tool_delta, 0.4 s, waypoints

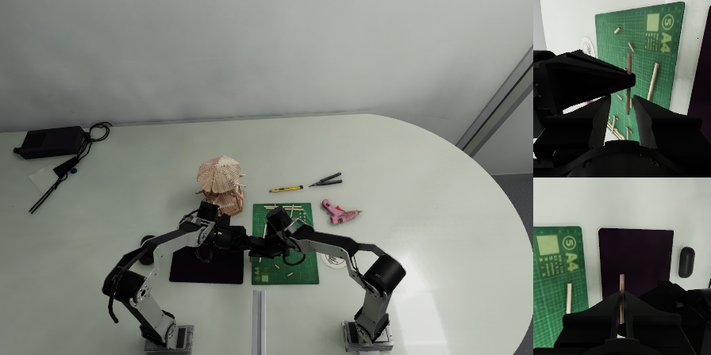R -69 931 337, -71 71 -1, -71 -71 0, 3. L -71 926 362, 80 59 0, -59 80 0, 26. Camera 1015, -2 83 56, 100 2 0

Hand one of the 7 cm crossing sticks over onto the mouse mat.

R500500500500500500497 L500502500498500499501
